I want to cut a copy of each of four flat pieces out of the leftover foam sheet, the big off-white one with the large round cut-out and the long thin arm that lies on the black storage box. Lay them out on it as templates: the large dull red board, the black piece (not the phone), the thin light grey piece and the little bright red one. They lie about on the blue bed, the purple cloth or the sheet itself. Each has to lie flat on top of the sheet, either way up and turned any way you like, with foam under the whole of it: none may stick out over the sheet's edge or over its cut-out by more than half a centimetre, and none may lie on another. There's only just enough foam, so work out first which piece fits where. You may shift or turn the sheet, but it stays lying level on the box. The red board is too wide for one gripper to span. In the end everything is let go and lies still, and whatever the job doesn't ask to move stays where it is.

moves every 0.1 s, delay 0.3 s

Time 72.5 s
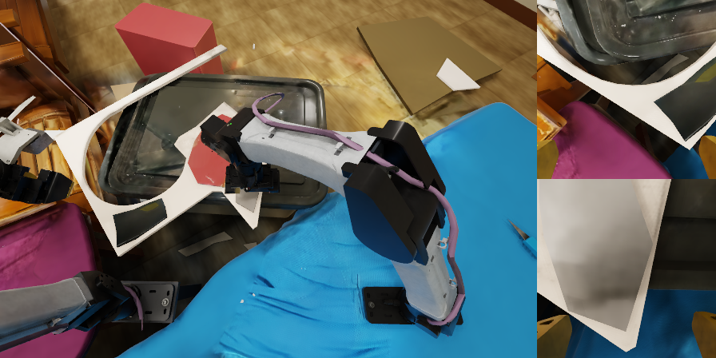C566 R493634302502600499600498505078 L382609296508597524597498475089

R538473489500482501500
R538470489501481502500
R539469488501481502500
R539472486500481501500
R540472486500481501500
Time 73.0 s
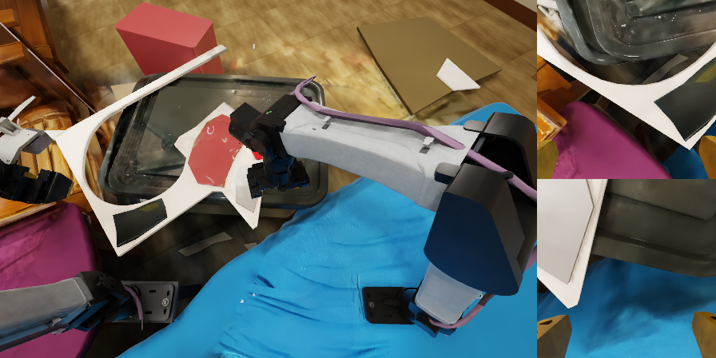C566 R507625299501600499596499527078 L382609296508597524597498475089

R538475486500482500500
R536478486500483500500
R529482487499486500500
R526485488499488500500
R522488489499490500500
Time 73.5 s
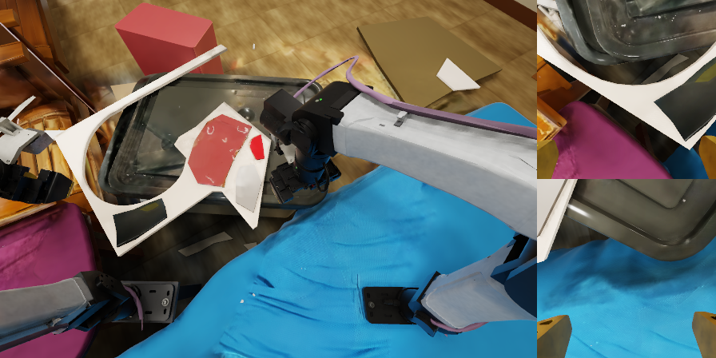C566 R520616296500600500588500547078 L382609296508597524597498475089

R521489489499492500500
R518489490500494500500
R516490491500495500500
R515491491500495500500
R516491492499496500500
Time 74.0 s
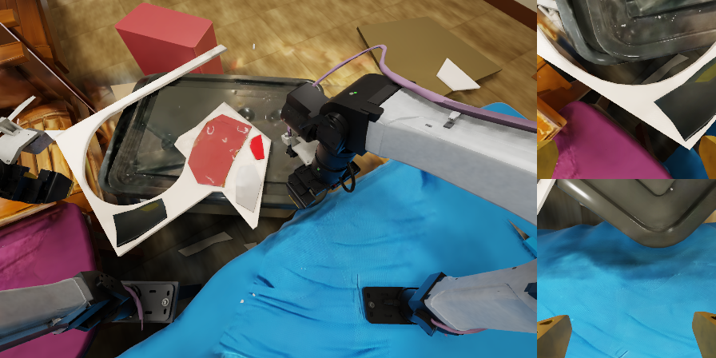C566 R527612294500600500582500557078 L382609296508597524597498475089

R516492492499496500500
R514492492
R511494492
R508495492
R508496493
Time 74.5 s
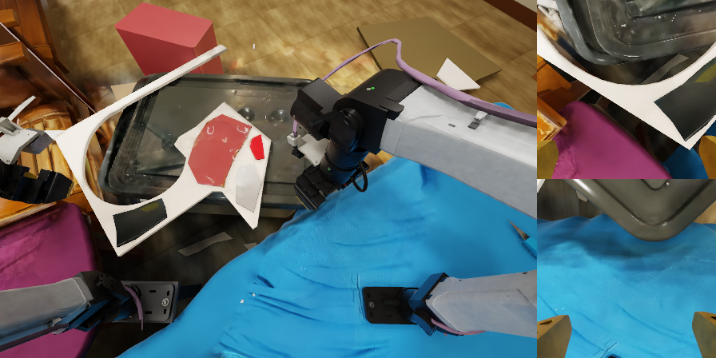C566 R530610293501600499579500562078 L382609296508597524597498475089

R507496494
R507496494
R506496495
R503498497
R501500498
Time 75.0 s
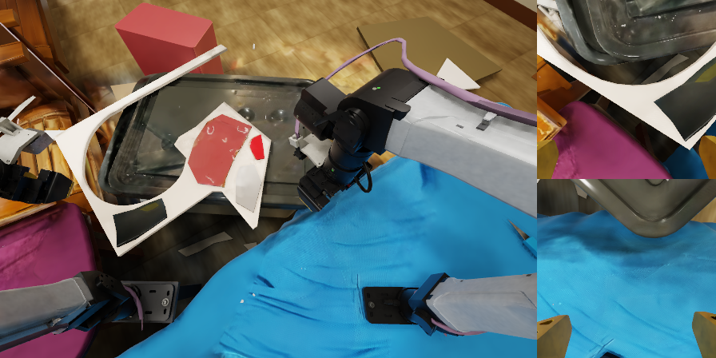C566 R531610292501600499578500563078 L382609296508597524597498475089

hold
hold
hold
hold
hold
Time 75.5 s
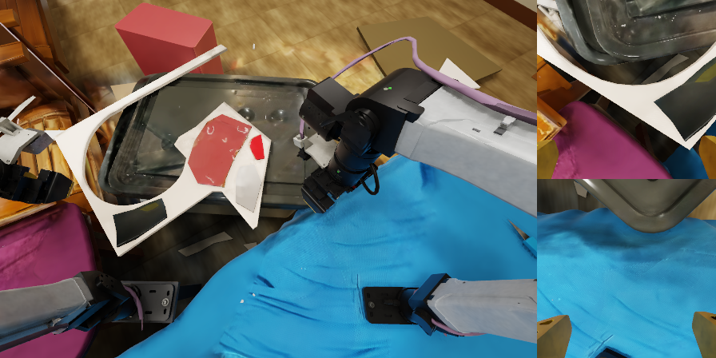C566 R532609291501600499578500562078 L382609296508597524597498475089

hold
hold
hold
hold
hold
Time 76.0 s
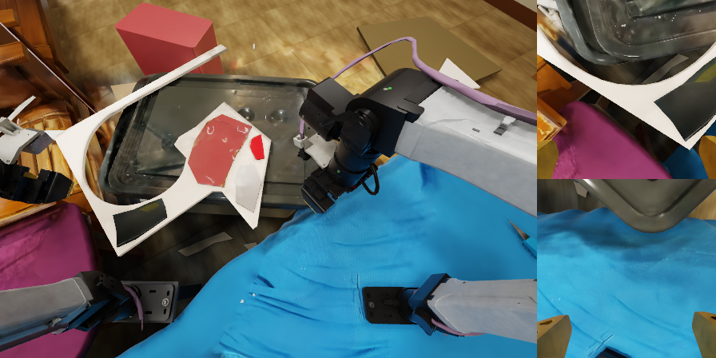C566 R532609291501600499578500562078 L382609296508597524597498475089

hold
hold
hold
hold
hold
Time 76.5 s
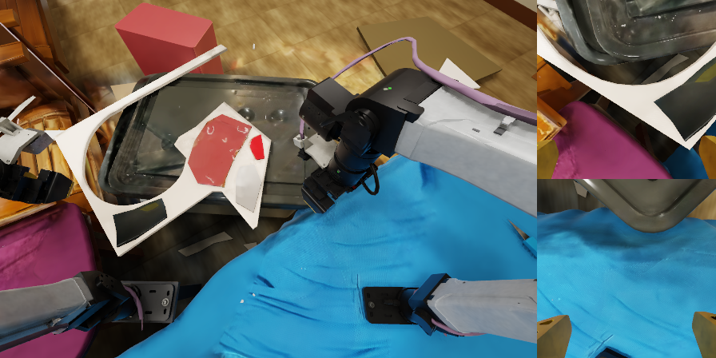C566 R532609291501600499578500562078 L382609296508597524597498475089

done
